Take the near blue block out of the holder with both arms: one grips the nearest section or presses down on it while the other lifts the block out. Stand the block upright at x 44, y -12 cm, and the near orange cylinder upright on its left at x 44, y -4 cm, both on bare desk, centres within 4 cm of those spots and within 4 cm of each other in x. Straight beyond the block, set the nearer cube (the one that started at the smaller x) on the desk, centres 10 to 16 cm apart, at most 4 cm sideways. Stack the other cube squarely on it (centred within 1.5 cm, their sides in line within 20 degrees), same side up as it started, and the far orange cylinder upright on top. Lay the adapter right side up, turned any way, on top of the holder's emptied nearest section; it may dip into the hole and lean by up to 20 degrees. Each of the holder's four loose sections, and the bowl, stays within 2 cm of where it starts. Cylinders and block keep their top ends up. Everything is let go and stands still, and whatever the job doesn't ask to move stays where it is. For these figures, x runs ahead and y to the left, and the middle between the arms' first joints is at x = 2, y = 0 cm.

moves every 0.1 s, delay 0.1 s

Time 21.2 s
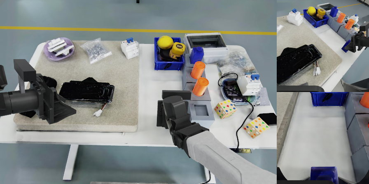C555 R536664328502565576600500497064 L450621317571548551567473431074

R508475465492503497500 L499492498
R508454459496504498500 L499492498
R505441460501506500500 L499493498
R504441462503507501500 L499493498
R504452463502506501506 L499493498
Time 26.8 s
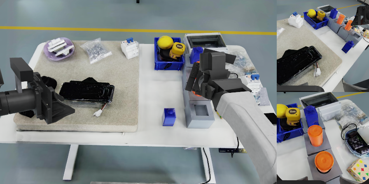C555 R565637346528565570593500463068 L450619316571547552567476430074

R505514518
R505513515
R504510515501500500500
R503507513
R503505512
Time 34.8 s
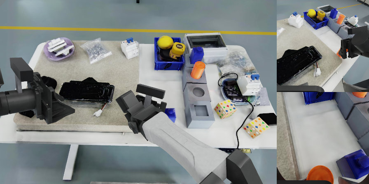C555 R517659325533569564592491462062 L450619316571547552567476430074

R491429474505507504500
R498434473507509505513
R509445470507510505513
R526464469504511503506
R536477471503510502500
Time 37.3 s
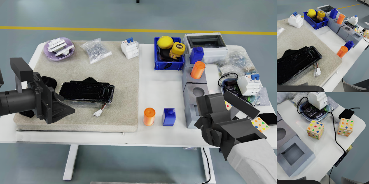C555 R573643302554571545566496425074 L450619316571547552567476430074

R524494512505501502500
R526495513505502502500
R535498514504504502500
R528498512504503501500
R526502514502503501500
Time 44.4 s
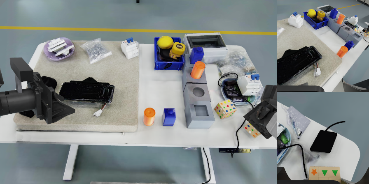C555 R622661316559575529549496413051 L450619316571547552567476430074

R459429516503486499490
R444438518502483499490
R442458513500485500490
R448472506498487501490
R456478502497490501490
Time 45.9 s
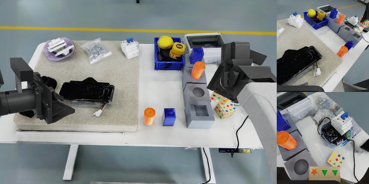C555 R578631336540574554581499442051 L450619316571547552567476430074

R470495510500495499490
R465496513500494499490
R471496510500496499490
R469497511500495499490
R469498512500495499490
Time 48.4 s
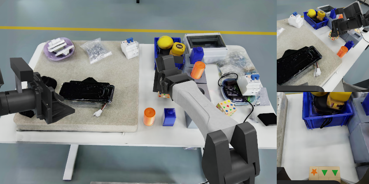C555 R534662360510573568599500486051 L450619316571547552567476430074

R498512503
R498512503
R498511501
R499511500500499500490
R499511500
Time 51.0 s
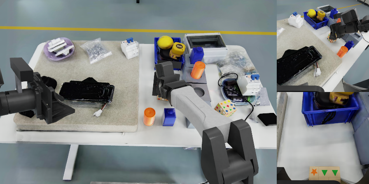C555 R534667361509571570599500487051 L450619316571547552567476430074

R500502499497500500524
R500495493495501499523
R501486486494501498505
R499464478496500499500
R497446472499499500500
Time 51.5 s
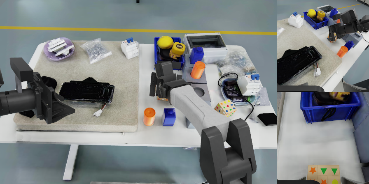C555 R534668359510575566599498487075 L450619316571547552567476430074

R495431466502495501500
R493421463505491502500
R506425462505488502500
R519437463503486502500
R531457467501486501500
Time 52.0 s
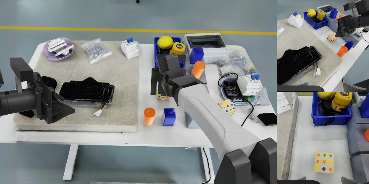C555 R533647350503572570600500495075 L450619316571547552567476430074

R540470472499487500500
R538479476499489500500
R535480479500491500500
R533478480501493501500
R535475482502494501500
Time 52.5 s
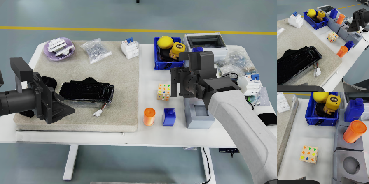C555 R549639343497572570600500505075 L450619316571547552567476430074

R527476485502496501500
R528481483502494501500
R529485479502492501500
R534488476501490501500
R526486481502492500500
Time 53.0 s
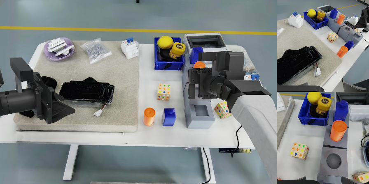C555 R565636338493571570600501509075 L450619316571547552567476430074

R525487482503491500500
R524492480503490500500
R529495478503489501500
R525492483503492501500
R524493485505491500500
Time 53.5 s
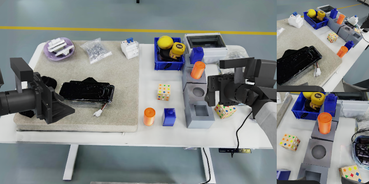C555 R578637333489571570599502514075 L450619316571547552567476430074

R522496484505490500500
R525501481505489500500
R521496485505491500500
R522497489507490499500
R521500492509487498500
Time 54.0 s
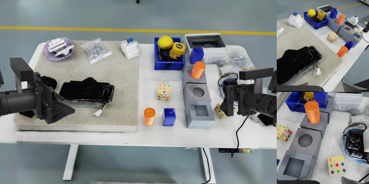C555 R591641328483570570598502521075 L450619316571547552567476430074

R523507491509485498500
R526515492506489499500
R522519497504492500500
R515521500502494501500
R509518499502496501500
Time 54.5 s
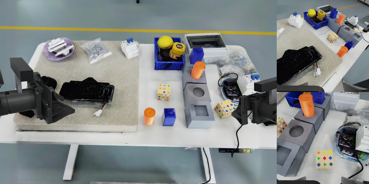C555 R601648325478566571596500529075 L450619316571547552567476430074

R503512503502496501500
R500507506502497501500
R497505508502498501500
R496504508
R496500506
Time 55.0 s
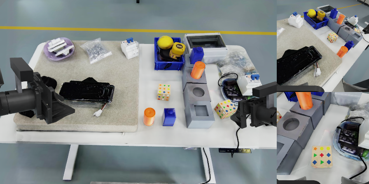C555 R604655326475567570595502532075 L450619316571547552567476430074

R494501505
R492503504500498501500
R491506504
R491506504
R494502503
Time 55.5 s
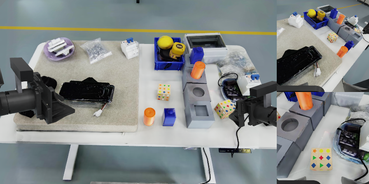C555 R603657328474566570594501533075 L450619316571547552567476430074

R495499501
R497498500
R497498499
R496498499
R496498499
R496498499
R496498499
R496498499
R496498499
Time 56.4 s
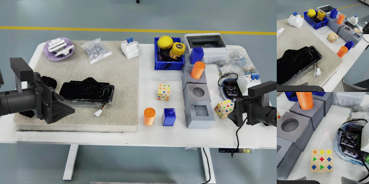C555 R602657328474566571594501534075 L450619316571547552567476430074

R497498499
R498499498
R500498499
R500498499
R500497500
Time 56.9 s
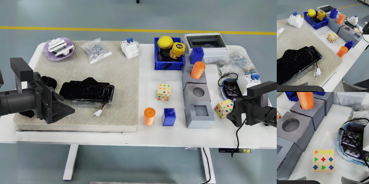C555 R601657328474566570594502533075 L450619316571547552567476430074

R500497500
R500497500
R501497500
R501497500
R500497500
R500497500
R500497500
R500497500
R500497500
R501497500
R500501509502501499500
R499504518503502499500
R497510522503502499500
R497518523
R499523520
R500523517
R501519515499502499500
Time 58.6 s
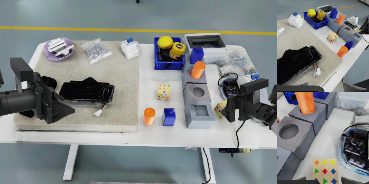C555 R598660335473564572594502534075 L450619316571547552567476430074

R502516514
R503514512
R504512511
R504509510499501499500
R504508509
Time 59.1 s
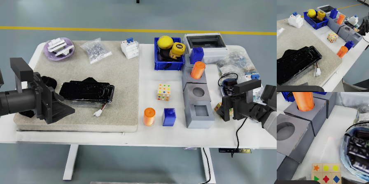C555 R597665338473565571594502533075 L450619316571547552567476430074

R504506508499501499460
R504504506500501499460
R505503506500501499460
R505503506500501499460
R505503506500501499460
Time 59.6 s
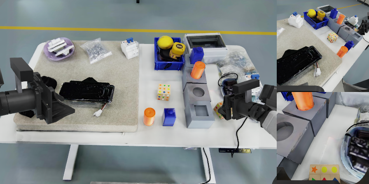C555 R596666338473565571594502534052 L450619316571547552567476430074

R505503506500501499460
R503494502498502500490
R502485498496502500490
R502475500498502500490
R502468502500502499490
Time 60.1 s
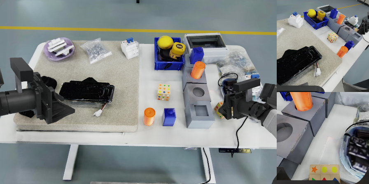C555 R597665338473566570595503532052 L450619316571547552567476430074

R502472502
R501477501
R501481501
R502483501
R502483502503500498490
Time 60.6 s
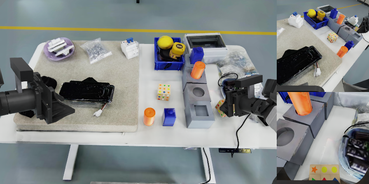C555 R597662338474567569595505531052 L450619316571547552567476430074

R503482503503500498490
R503482503504500498490
R503482503504500498490
R503482503504500498490
R503482503504500498490
R503483503504500498490
R503482503504500498490
R503483503504500498490
R503482503504500498490
R503482503504500498490
R503483503504500498490
R503482503504500498490
R503483503504500498490
R503482503504500498490
R503482503504500498490
R503482503504500498490
R503483503504500498490
R503483503504500498490
R503484503504500498490
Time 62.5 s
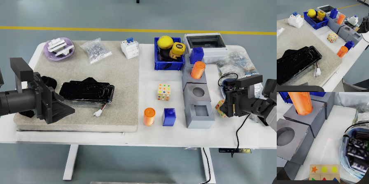C555 R597661338474567569595505531052 L450619316571547552567476430074

R503485503503500498490
R503486503503500498490
R503487503503500498490
R502482499500503499490
R501478494497505500490
R500460498499506500490
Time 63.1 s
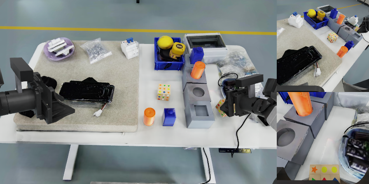C555 R597660338474568569595505530052 L450619316571547552567476430074

R500444504503506498490
R496431506502509498490
R493426504500513499490
R486431510500515499490
R481439515502515499490
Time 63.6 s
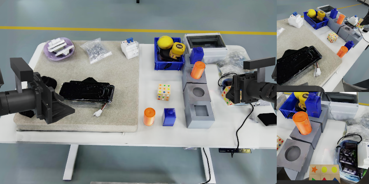C555 R596639342482567572598502522052 L450619316571547552567476430074

R472465515500511500490
R467487513498508501490
R466504511496506501490
R466514510495507501490
R466517512496508501490
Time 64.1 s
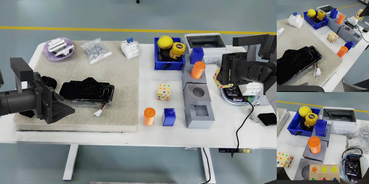C555 R581625349488564576599500515052 L450619316571547552567476430074

R466519514497510500490
R479516513499509500490
R479516513499509500490
R476517513499509500490
R470519514499510499490
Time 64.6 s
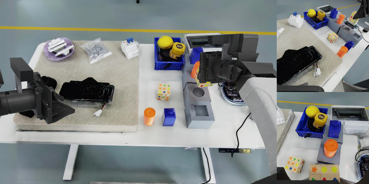C555 R566627352492566575600501510052 L450619316571547552567476430074

R475517512499508500490
R473515513500510500490
R474511514501513500490
R474509517502516499490
R467510518504513500490
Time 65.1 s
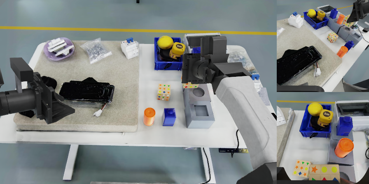C555 R553632354499568574600501501052 L450619316571547552567476430074

R464511518504510500490
R465514517504508501490
R479511517504507500490
R483517516503507500490
R485521515503506500490
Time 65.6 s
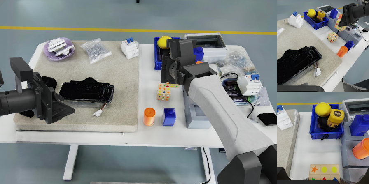C555 R537637358503567575600501495052 L450619316571547552567476430074

R488519514503506500490
R492523511502505500490
R495525508501504500490
R499525506501503499490
R501527505499503499490
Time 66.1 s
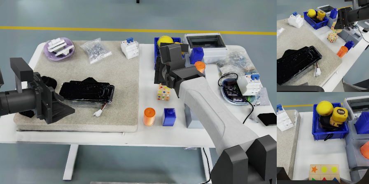C555 R533643360506565576600502491052 L450619316571547552567476430074

R501527504
R501525504
R501524503
R501522503499501498490
R501519504
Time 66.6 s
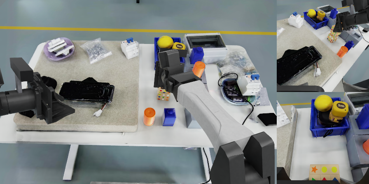C555 R534648360507566575599501490052 L450619316571547552567476430074

R501519503
R501521502
R501520501
R501516502
R501512503
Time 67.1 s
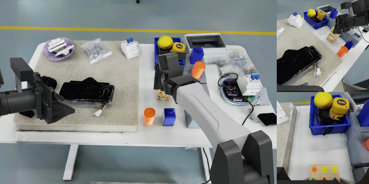C555 R534650359507566575599501490052 L450619316571547552567476430074

R501512503
R502513502
R502513502
R502513502
R502513502
R502513502
R502513502
R502513502
R502513502
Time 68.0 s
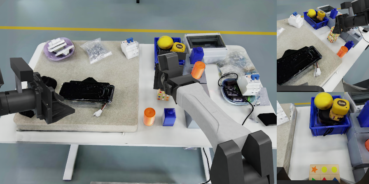C555 R533650360507565575599501490052 L450619316571547552567476430074

R502512501
R501510500
R501505500
R501504499
R501504499
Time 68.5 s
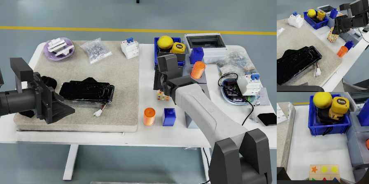C555 R534652360509565575599500488051 L450619316571547552567476430074

R500504499
R500504499
R500504499
R500504499
R500504499
R500504499
R500504499
R500504499
R500505499
R500506500
R501507499
R501509497497500499490
R501507497497500499524
R501505498497500500524
R502499491495500499524
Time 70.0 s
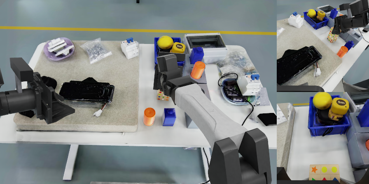C555 R534653361509565575599500488069 L450619316571547552567476430074

R504490484494501498505
R501466475496500499500
R497445469500499500500
R495429465504497502500
R497433475507498503500
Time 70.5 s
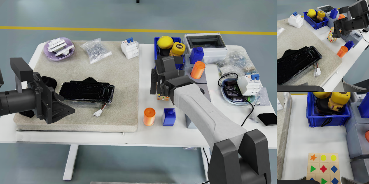C555 R533653354510571570599496490075 L450619316571547552567476430074

R500437474507498503500
R512453475504497502493
R521463473502495501493
R534470480502495500500
R542473489503496501500
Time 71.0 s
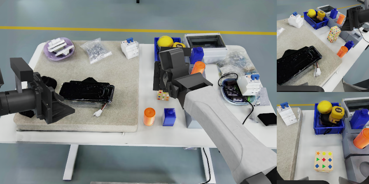C555 R535634347505565576600499494069 L450619316571547552567476430074

R544477496503498501500
R538481502504496501500
R530482505505493502500
R530483510506492502500
R533483515507493502500
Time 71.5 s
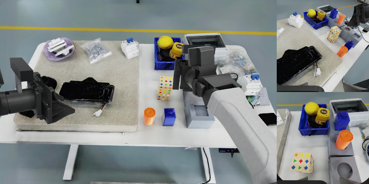C555 R552633348506565576600499493067 L450619316571547552567476430074

R534484517508494501500
R531492521506496501500
R526500523505496501500
R521505524503496501500
R516502521503497501500
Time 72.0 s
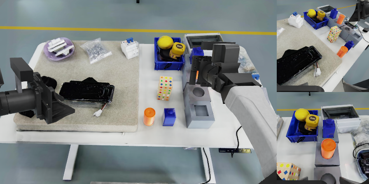C555 R567635355506562578600499493067 L450619316571547552567476430074

R510495519504497501500
R504490518505497501500
R502489517505497501500
R502491515504497501500
R503492512504497501500
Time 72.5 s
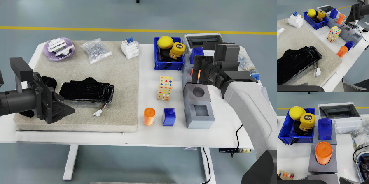C555 R569639360506562578600499494067 L450619316571547552567476430074

R503493511503498501500
R502492511503498501500
R502491511503498501500
R502491509503498501500
R502489507503498501500
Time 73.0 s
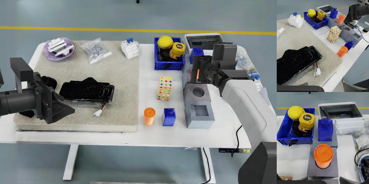C555 R570641363505562578600499494067 L450619316571547552567476430074

R502487506504498501500
R502486505504498501500
R502486504504498501500
R502487504503498501500
R502487503503498501500
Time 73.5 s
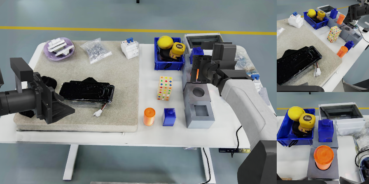C555 R570641364505562579600499494067 L450619316571547552567476430074

R502487503503499501500
R502488503503499501500
R502488503503499501500
R502488503503499501500
R502488502502499501500
R502488502
R502489502
R502490501
R501492500
R501493500
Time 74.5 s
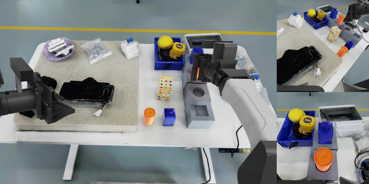C555 R570640365505560580600499495067 L450619316571547552567476430074

R501493500
R501493500
R501493500
R501493500
R501493500
R501496499
R500498498
R499501497
R499501497
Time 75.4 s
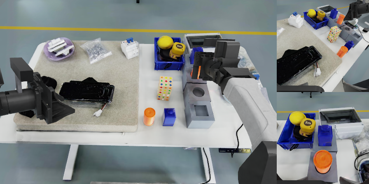C555 R570638365504559580600500495067 L450619316571547552567476430074

R499503506
R499505515500499500500
R499510519
R499517517
R499519514
R499516514
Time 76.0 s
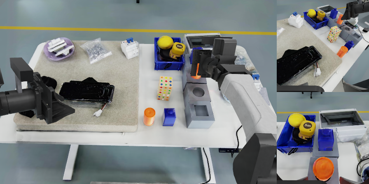C555 R570641371504559581600500495067 L450619316571547552567476430074

R500510513
R500506512
R499504511
R499504509
R500505507
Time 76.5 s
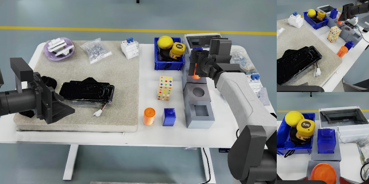C555 R570645375503560580600500495067 L450619316571547552567476430074

R499505505
R500504504500500500460
R500502503500500500460
R499501503501500500460
R500501501500500500460
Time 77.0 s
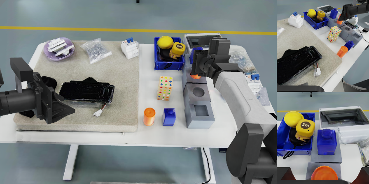C555 R570646377503560580600501496042 L450619316571547552567476430074

R500501501500500500460
R500501501500500500460
R500495495497500500490
R500489489493500500490
R500474491495501500490
